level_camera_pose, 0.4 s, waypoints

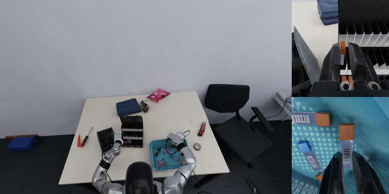R 202 1037 402, -1 100 -1, 66 1 75, 15. L -219 943 483, 2 36 93, 100 0 -2, 12. Camera 1077, -3 75 66, 100 3 0
R550759351499600499566501575015 L445736371502536593600500498012

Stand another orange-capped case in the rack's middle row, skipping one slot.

R533740351483598507553503585000 L462729356527532591589455489026
